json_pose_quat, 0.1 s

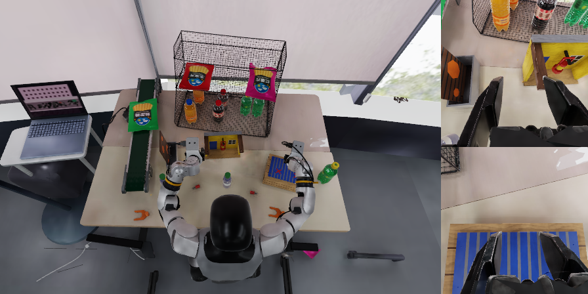R 399 -311 102, 55 -17 -82, -29 -96 1, 42. L 401 127 190, 81 -3 -58, 0 -100 6, 45. Camera -146 44 1126, 51 -2 -86, -1 -100 2
{"right": {"position": [0.399, -0.311, 0.102], "rotation": [0.049, 0.944, -0.136, 0.297], "gripper": 0.042}, "left": {"position": [0.401, 0.127, 0.190], "rotation": [0.027, 0.889, 0.015, 0.456], "gripper": 0.045}}

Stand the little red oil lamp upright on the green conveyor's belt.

{"right": {"rotation": [0.048, 0.944, -0.137, 0.297], "gripper": 0.043}, "left": {"position": [0.413, 0.090, 0.181], "rotation": [0.025, 0.883, -0.001, 0.469]}}
